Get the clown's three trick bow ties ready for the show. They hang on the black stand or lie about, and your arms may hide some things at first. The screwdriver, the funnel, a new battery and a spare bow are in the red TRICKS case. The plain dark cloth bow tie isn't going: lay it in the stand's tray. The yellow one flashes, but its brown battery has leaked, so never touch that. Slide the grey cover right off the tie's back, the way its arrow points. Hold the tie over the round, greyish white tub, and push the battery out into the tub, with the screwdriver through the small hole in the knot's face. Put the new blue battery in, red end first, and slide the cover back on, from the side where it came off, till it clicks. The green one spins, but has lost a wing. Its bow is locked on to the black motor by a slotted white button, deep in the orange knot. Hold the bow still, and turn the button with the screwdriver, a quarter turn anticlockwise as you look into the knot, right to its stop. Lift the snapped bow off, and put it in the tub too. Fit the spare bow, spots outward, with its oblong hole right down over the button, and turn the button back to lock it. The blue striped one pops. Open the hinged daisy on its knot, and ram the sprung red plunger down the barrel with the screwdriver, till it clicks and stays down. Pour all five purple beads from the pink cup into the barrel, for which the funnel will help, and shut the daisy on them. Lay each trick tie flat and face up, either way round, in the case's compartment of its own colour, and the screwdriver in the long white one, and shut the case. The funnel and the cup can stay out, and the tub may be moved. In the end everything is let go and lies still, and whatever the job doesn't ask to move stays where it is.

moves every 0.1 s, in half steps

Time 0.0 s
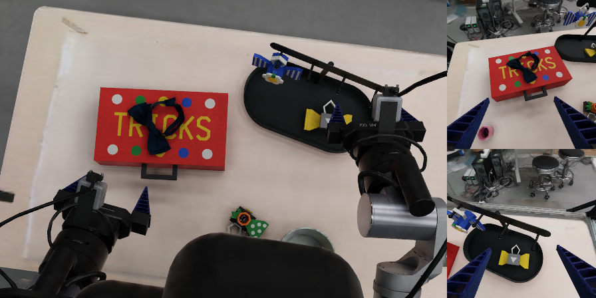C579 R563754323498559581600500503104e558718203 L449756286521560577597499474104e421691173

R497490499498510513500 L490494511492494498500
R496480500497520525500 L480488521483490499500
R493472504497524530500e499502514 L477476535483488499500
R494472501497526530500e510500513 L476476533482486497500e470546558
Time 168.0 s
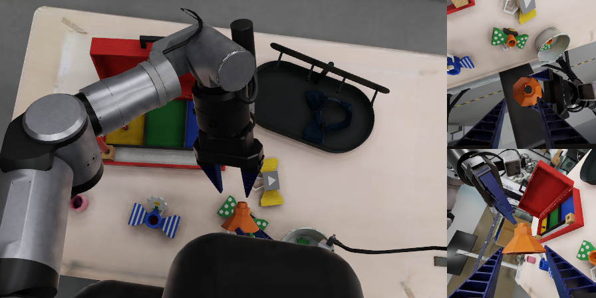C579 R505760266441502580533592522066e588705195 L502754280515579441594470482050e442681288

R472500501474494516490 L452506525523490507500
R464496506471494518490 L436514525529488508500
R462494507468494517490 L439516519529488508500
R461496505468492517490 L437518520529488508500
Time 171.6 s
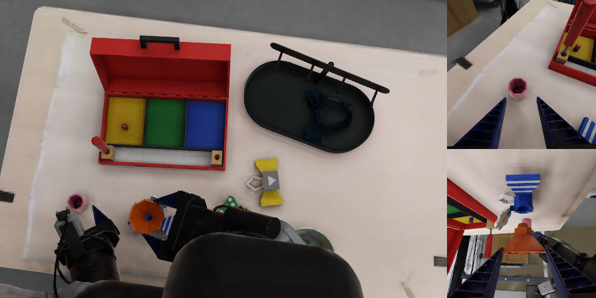C579 R460777270433570522472502404066e554718205 L423793274465559573590500543050e399706234

R498506501496500498490 L493506493
R496504500 L492506491504498502500e505506474
R496504498496500500490e513500520 L494506494e504506472
R497502499e515500521 L497506495
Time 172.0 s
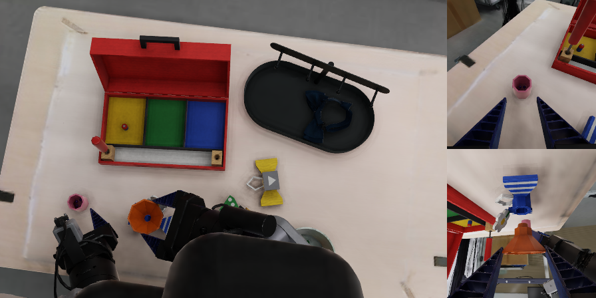C579 R460778270433571520471500404066e556718208 L421794273464558573590500544050e400706230

hold
hold
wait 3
R502504499
R504510500
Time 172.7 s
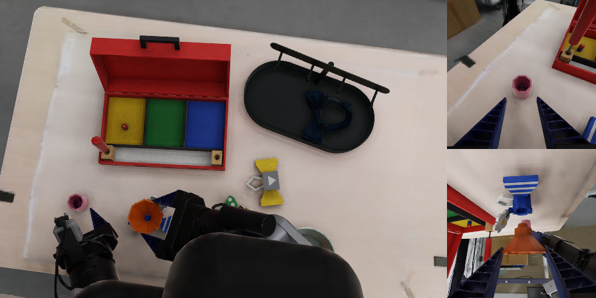C579 R460779270433571520471499404066e557718210 L421794273464557574590500544050e400707230

R508514498502500499490
R506514499e519498516
R505514497e521498520
R506516499
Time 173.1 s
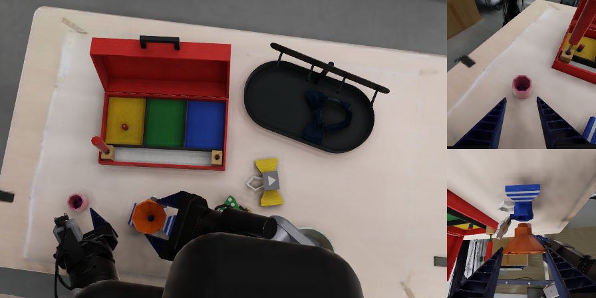C579 R461781269433571521471500404066e560718212 L421794273464557574590500544050e400707230

R503514498501498497490
R503514498
R502512499
R500512500e510498517
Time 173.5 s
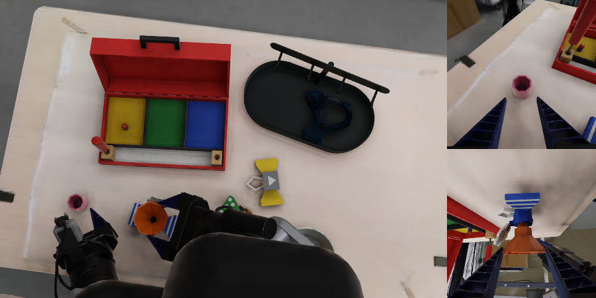C579 R461784269434572520472501404066e560718212 L421794273464557574590500544050e400707230

R498510501e513498520
R502512499
R501512497
R502514499
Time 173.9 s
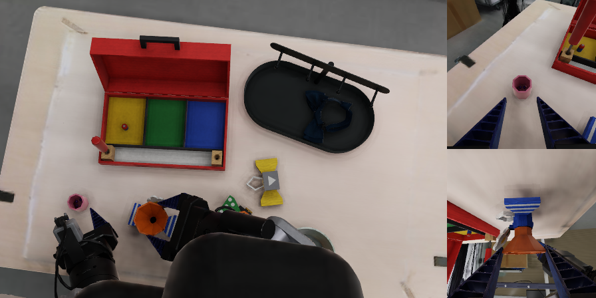C579 R461786269433572520472501404066e561718215 L421794273464557574590500544050e400707230

R500512500
R500500500
R500500500500500500490
hold
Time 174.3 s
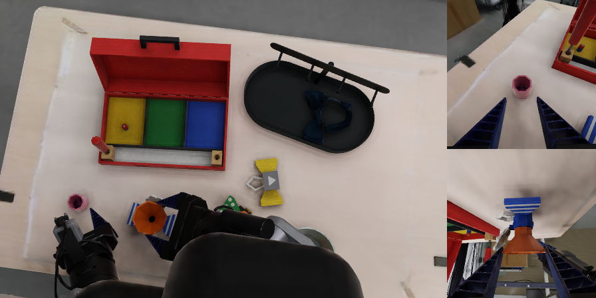C579 R461786269433571521472501404066e561718215 L421794273464557574590500544050e400707230

hold
hold
hold
L494508513500502500500
L490516525500506500500
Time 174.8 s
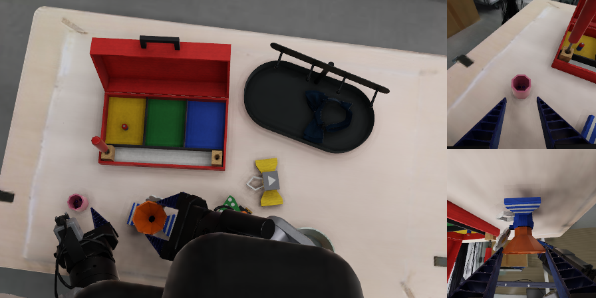C579 R461786270433571521472501404066e561718215 L421796274466558574591500542050e400707230

L488512526
L486510520
L490510518
L490508518
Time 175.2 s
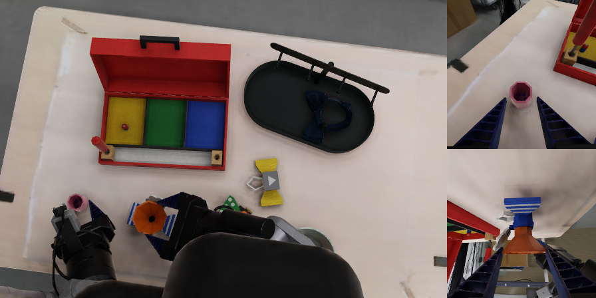C579 R461786270433571521472501404066e561718215 L419798278466558574591500541050e400706232

L494506513
L495506510
L495506510
L495506510
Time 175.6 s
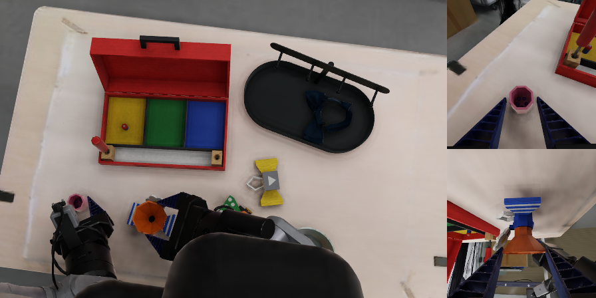C579 R461786270433571521472501404066e561718215 L418799280466558575591501541050e400706233

L496506509
L496506509
L498504508
L498502504
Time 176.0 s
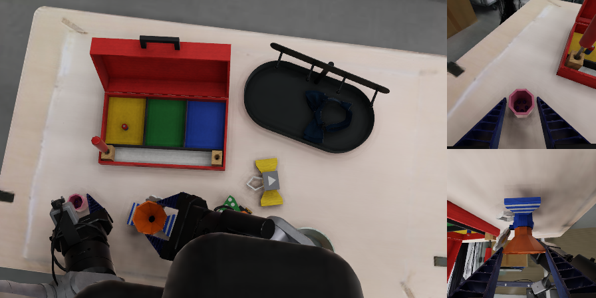C579 R461786270433571521472501404066e561718215 L418800281466557575591501541050e400707233

L499500503
L499500503500502500460
L498500501500502500460
L498498501500500500464
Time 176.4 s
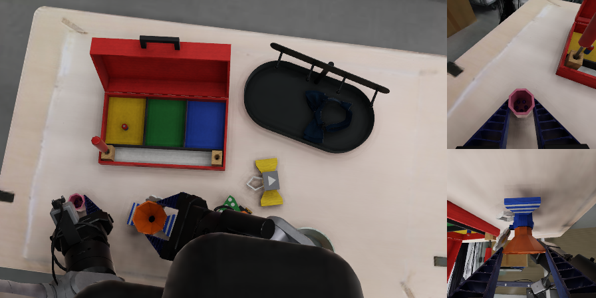C579 R461786270433571521472501404066e561718215 L418800282467558575591500541034e400707234

L498498501500500500468
L498500501500500500468
L498500501501500502468
hold
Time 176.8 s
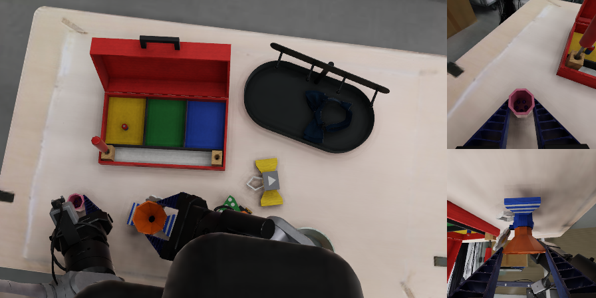C579 R461786270433571521472501404066e561718215 L418800282466557575591501541034e400707234

hold
hold
hold
R500500500500500500517
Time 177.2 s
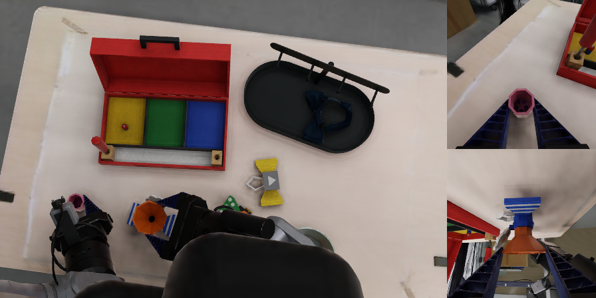C579 R461786270433571521472501404066e561718215 L418800282466557575591501541034e401707234

R500500500500500500517
R500500500500500500515
R498496501
R498496501
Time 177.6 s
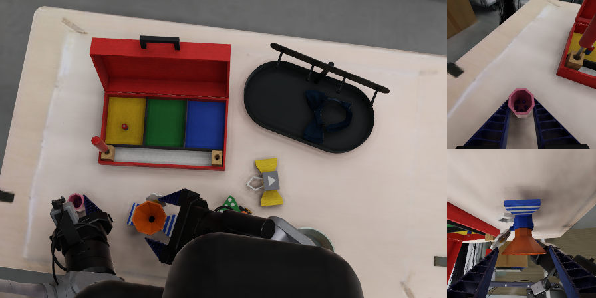C579 R461787269433571521472501404081e562718215 L418800282466557575591501541034e400706234

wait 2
R512484497 L508472505498500497490
R528472492 L517444508498502492490
R531468493 L519438512498502492490
R530472496 L535450516494502487490
